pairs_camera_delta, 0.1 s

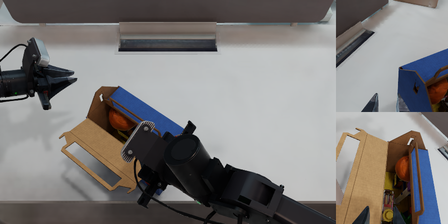R -46 77 620, -61 -21 77, 54 -81 21, 26. L -236 -85 755, 83 -18 52, 46 75 -48, 20. Camera 867, -1 -53 -85

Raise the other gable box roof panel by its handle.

R: position x=-11 y=+17 z=-12 rotation rx=+8.7 ry=+4.7 rz=-2.6 grip=+1 | L: position x=+0 y=+0 z=+0 rotation rx=-0.1 ry=+0.0 rz=+0.0 grip=-1
